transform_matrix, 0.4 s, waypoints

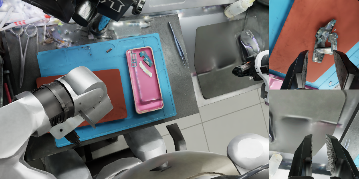R 123 -366 90, 0 -1 -100, -8 100 -1, 17. L 194 50 50, 6 -2 -100, 93 36 5, 35. Camera 210 140 702, -6 -33 -94, -34 -88 33
right matrix: -0.997 -0.078 -0.001 0.123 -0.078 0.997 -0.009 -0.366 0.001 -0.009 -1.000 0.090; gripper: 0.017
left matrix: -0.359 0.931 0.062 0.194 0.932 0.361 -0.025 0.050 -0.045 0.049 -0.998 0.050; gripper: 0.035

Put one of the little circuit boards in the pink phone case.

right matrix: -0.997 -0.078 0.000 0.123 -0.078 0.997 -0.008 -0.366 0.001 -0.008 -1.000 0.090; gripper: 0.016
left matrix: 0.120 0.988 0.098 0.188 0.993 -0.119 -0.013 0.058 -0.001 0.098 -0.995 0.038; gripper: 0.034
